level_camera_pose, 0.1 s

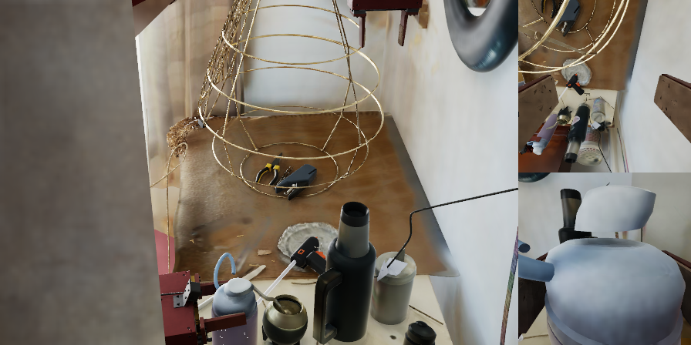R -39 900 929, 99 -8 14, 14 1 -99, 69. L 249 674 1457, 0 99 -13, 99 2 13, 74. Camera 1084, 0 57 82, 100 0 0
R490725482599492514514501401069 L562669614500599487599502513074

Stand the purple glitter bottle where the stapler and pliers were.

R490721482599491514514501401029 L561667612500599486600501507074
